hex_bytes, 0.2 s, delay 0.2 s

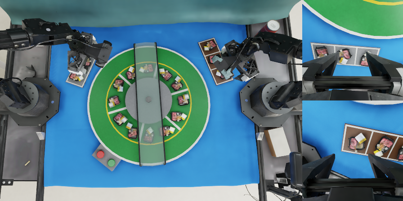R 319 717 297, 1 100 -1, -51 2 86, 67. L -246 703 319, 2 100 1, -27 1 -96, 55. Camera 795, 0 97 23, 100 0 0

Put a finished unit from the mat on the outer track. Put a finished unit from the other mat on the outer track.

8008008008008008000237A574480780880E7D629D
